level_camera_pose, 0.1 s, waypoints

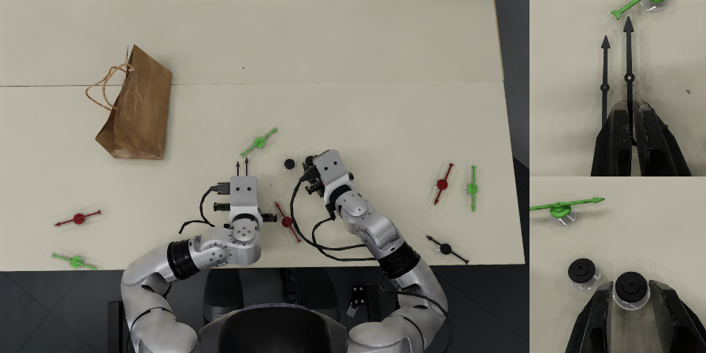R 97 840 180, -42 58 70, 86 1 51, 24. L -39 837 117, -1 76 65, 100 1 1, 3. Camera 860, 0 98 18, 100 0 0
R524710295458558570586501551024 L490709279499576565600501501003

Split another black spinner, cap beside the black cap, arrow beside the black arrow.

R525712294457559569585501552000 L491711279500577564600500500000
